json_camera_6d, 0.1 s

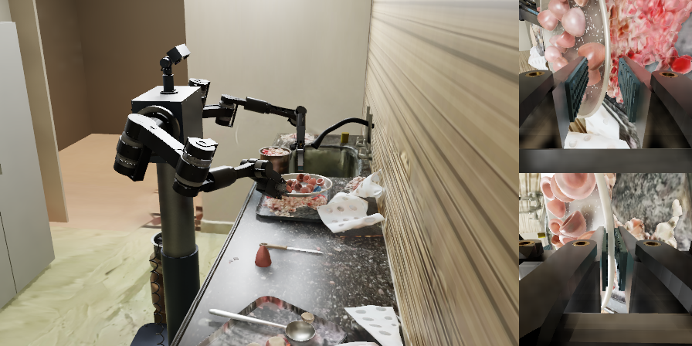R 107 84 1936, 45 30 84, -30 94 -17, 5. L 192 -36 2213, -6 81 -58, 7 58 81, 26. Camera 857, 0 -94 -34
{"right": {"position": [0.107, 0.084, 1.936], "rotation": [0.842, 0.177, -0.510, -0.301, 0.938, -0.171], "gripper": 0.005}, "left": {"position": [0.192, -0.036, 2.213], "rotation": [-0.996, -0.010, 0.089, 0.066, 0.584, 0.809], "gripper": 0.026}}

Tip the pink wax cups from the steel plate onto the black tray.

{"right": {"position": [0.107, 0.084, 1.936], "rotation": [0.842, 0.175, -0.510, -0.300, 0.938, -0.172], "gripper": 0.000}, "left": {"position": [0.189, -0.015, 2.201], "rotation": [-0.996, -0.012, 0.092, 0.067, 0.586, 0.808], "gripper": 0.028}}
